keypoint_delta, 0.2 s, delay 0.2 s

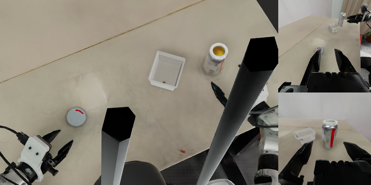R 231 1009 414, -55 13 83, 83 1 55, 85. L -177 959 238, 56 37 74, 80 -1 -61, 36. Camera 1078, 0 94 35, 100 0 0

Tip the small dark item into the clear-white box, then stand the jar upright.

R504498499497499501506499504 L500500500503500497496500503
